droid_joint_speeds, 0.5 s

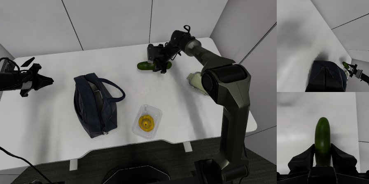R joints 9 130 -103 22 54 -91, 492 -172 69, 20 33 -92, 98 -7 19, 44. L joints 20 95 -64 -50 53 13, 394 284 170, 44 -49 -75, 38 -65 66, 0. Camera 18 -28 688, 47 -6 -88, -13 -99 0

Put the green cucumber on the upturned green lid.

[0.00, 0.00, 0.01, 0.00, -0.01, 0.00, 0.61, 0.00, 0.00, 0.00, 0.00, 0.00, 0.00, 1.00]
